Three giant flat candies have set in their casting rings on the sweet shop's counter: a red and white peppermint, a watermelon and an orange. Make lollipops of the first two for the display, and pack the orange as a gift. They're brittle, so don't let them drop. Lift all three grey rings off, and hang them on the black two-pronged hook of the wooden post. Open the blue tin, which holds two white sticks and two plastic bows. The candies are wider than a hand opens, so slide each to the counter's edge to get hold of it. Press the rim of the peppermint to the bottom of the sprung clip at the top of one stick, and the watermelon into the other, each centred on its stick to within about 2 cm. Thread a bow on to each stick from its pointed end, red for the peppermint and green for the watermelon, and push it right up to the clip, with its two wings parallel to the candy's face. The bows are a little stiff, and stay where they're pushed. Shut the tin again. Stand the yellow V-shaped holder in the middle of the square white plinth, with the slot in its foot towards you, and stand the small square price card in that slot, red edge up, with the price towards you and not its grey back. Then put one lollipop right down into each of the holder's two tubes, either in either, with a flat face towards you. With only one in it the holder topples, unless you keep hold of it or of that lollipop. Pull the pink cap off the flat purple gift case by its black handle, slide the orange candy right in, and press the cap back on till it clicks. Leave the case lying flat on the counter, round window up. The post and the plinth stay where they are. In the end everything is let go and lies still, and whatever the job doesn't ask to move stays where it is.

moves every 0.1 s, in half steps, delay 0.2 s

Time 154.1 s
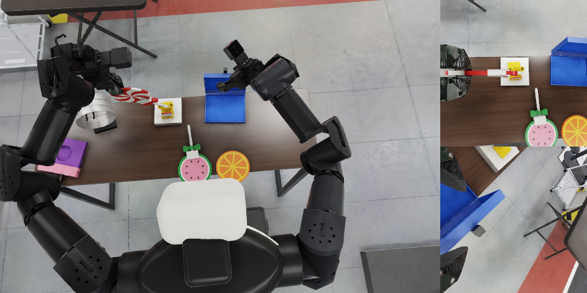C573 R496781403455579542567500574084e564720306 L414744370520597513505512401007e381700282

L489494513491494507494e519460524
L492494512491494507494e516456520
L488492511493494508494
L492494510494496506494
L490496509494496506494
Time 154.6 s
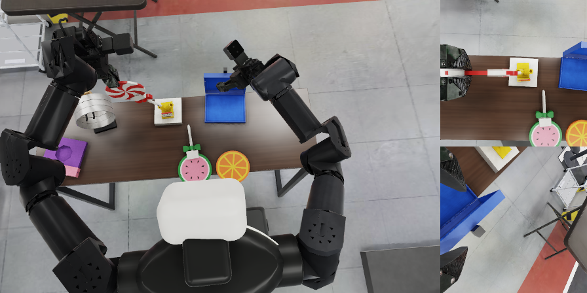C573 R496781403455579542567500574084e564720306 L411742375512599505511503401007e388691289

L493496508494496506494e518468515
L497498503e508472507
L496496501
hold
hold
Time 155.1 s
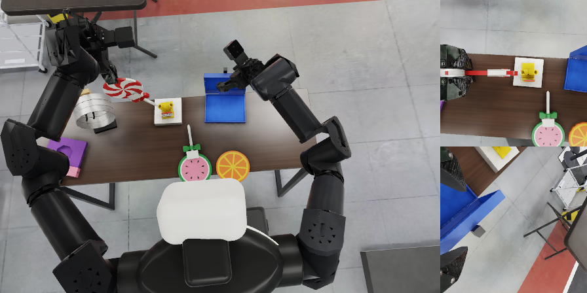C573 R496781403455579542567500574084e564720306 L409741377508600501514500401007e392686293

hold
R501522511
R501544522
R502550511
R502540501
R502514475
